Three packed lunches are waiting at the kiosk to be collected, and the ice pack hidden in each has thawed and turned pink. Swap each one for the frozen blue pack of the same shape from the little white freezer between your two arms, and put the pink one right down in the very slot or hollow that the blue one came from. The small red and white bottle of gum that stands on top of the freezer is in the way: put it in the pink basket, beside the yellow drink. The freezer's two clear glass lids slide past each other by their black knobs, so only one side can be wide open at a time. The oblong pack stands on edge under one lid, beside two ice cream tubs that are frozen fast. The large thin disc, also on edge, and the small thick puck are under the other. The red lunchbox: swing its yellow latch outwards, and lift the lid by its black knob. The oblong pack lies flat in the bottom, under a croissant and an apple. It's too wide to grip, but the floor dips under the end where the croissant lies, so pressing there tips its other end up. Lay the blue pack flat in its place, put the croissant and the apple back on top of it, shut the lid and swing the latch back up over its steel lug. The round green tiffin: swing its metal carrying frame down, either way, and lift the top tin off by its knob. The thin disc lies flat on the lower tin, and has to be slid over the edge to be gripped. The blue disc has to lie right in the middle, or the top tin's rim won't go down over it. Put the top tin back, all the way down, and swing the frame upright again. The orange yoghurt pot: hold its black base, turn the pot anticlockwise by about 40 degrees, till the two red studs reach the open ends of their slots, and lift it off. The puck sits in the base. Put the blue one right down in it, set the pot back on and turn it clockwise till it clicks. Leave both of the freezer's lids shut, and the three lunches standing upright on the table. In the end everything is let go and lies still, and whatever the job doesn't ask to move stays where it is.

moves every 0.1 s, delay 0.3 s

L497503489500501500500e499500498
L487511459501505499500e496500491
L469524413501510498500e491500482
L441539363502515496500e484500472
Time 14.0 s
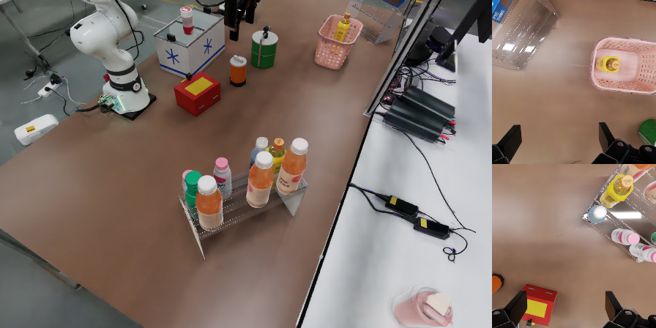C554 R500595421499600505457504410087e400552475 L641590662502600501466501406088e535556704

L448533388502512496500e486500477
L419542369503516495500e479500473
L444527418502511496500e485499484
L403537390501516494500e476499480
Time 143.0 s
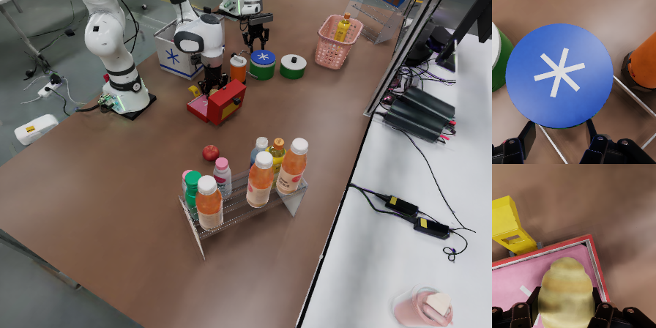C554 R471711496499600500583500555057e402552490 L524700574515594469410500456061e520561678

R510438495 L497464516501500501494
R516433493 L508464511502500501495
R519437490 L522472509504499500500
R519446488 L530483506505499500500
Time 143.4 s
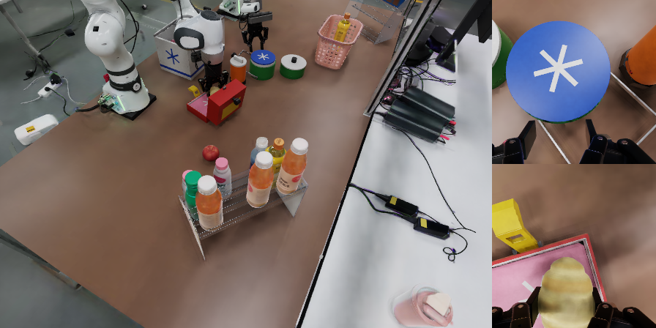C554 R473704496499600501584500555057e396551489 L522696575514594468410498456055e519559681

R514464489497498501490 L524494504505499502500
R515468488497498502490 L526500499505500503500
R517468488497498502490 L530501494506500504500
R521463487497499502490 L536500489506500504500
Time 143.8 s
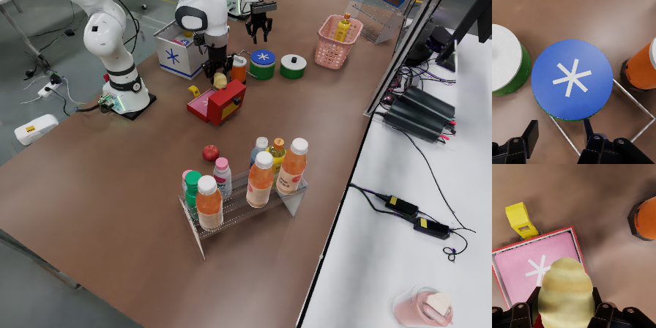C554 R478685495501600503584498554057e383549488 L529687577515594470410501456055e517556688

R518468488497499501490 L530501487505500504500
R525476484497499501490 L531505483505500505500
R531484481497499501490 L532509481506501507500
R538488478497499502490 L536511479506501508500
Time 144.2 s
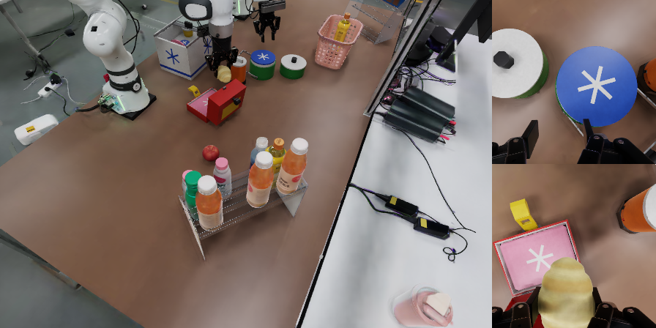C554 R483677493500600503584498555057e380549487 L538685578516595474410502456055e519555689

R545498476497499503490 L539515477506501508500
R551509475497499504490 L539519477506500508500
R555518474497499505490 L538522477506500508500
R546521477497499505490 L527521479505500508500
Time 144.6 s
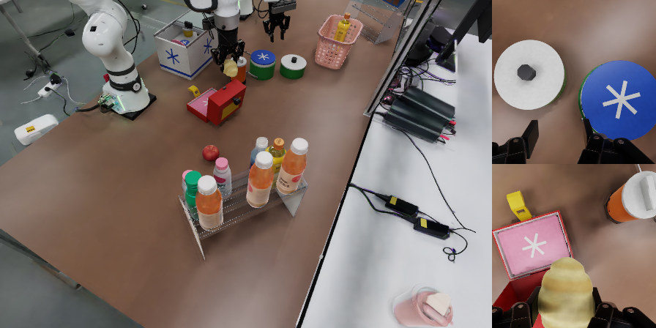C554 R491668490503600503584496555057e382549487 L551684575515597479410504456055e524558687

R546525477497499505490 L529523479504500508500
R546526477497499505490 L531524480504500508500
R550526476497499504490 L536525481505500508500
R542523479497499504490 L530523483504500507500
